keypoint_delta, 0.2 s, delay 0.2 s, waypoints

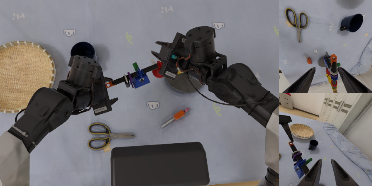R 49 683 290, -59 58 56, 39 -40 83, 23. L -80 752 190, 43 84 34, -26 -24 94, 51. Camera 1002, 0 97 23, 100 0 0

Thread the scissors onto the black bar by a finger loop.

R516488482488508459488520473 L451531470525500487511496473
